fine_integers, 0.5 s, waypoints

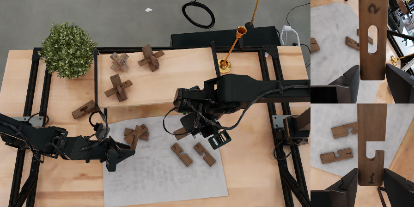R 7 -116 177, -4 13 -99, 89 46 3, 28. L -60 94 128, 6 -92 -40, -54 -36 76, 28. Camera -201 26 926, 35 -2 -94, -2 -100 1
710,-11557,17672,-15841,-25957,-1406,2788,-6026,9406,12782,19331,-5221,4258,2799

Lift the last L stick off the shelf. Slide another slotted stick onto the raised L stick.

-601,-11348,17644,-15082,-26317,-1550,0,-7082,6430,13526,18574,-3476,3462,52
